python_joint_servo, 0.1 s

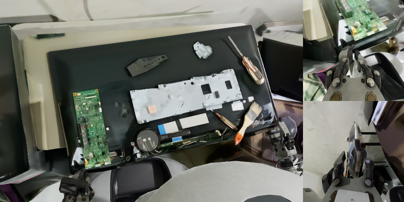R joints -112 -87 137 -63 29 -43 68, 188 -445 30, 100 8 -5, -4 -4 -100, 50. L joints 144 -81 -92 -100 96 -13 25, 122 236 7, 81 -29 -52, -33 -94 0, 0. Camera 177 179 911, 16 -20 -97, -14 -97 18
right.servo_j([-1.948, -1.511, 2.397, -1.105, 0.511, -0.750, 1.182])
right.gripper.move(0.050)
left.servo_j([2.513, -1.410, -1.603, -1.740, 1.678, -0.226, 0.433])
left.gripper.move(0.000)

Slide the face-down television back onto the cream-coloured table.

right.servo_j([-1.950, -1.517, 2.400, -1.121, 0.514, -0.755, 1.180])
right.gripper.move(0.011)
left.servo_j([2.509, -1.409, -1.604, -1.740, 1.677, -0.228, 0.432])
